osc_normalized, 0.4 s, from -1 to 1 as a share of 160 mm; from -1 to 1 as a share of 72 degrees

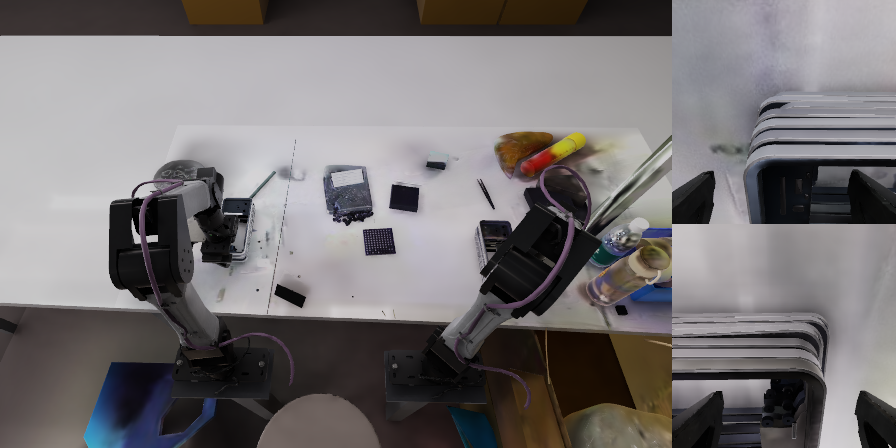R 207 -422 43, -1 0 -100, -100 0 1, 69. L 272 263 43, -1 0 -100, 100 0 -1, 69. Camera -172 -29 879, 53 2 -84, 2 -100 -1

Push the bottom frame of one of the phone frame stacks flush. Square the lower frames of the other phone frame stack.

[0.016, -0.011, -0.062, 0.000, 0.000, 0.000, -0.89, 0.017, 0.000, -0.063, 0.000, 0.000, 0.000, -0.87]
